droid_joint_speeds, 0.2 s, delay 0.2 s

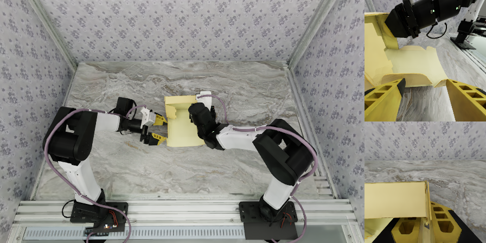R joints 42 102 49 23 36 20, 402 -74 110, 91 3 -41, 3 -100 -1, 5. L joints -13 110 50 -2 74 56, 298 78 77, -8 -97 -25, -99 5 11, 69. Camera -112 -3 855, 50 1 -86, 0 -100 -1

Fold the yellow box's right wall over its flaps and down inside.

[0.00, 0.00, 0.00, 0.00, 0.00, 0.00, 1.00, 0.00, -0.02, -0.04, 0.10, -0.01, -0.06, 0.26]
